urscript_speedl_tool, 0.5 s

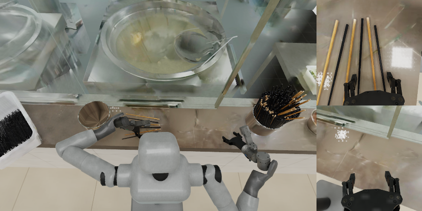R 461 1017 420, -28 58 77, 93 -3 36, 72. L -105 1182 519, 40 90 17, 15 12 -98, 72. Camera 1202, 2 85 53, 100 -2 0

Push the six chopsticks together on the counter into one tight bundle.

speedl(in_tool([0.000, 0.000, 0.000, 0.00, 0.00, 0.00]), a=5) # right
rq_move(0) # right
speedl(in_tool([0.009, -0.051, 0.011, -0.05, -0.09, 0.13]), a=5) # left
rq_move(0) # left
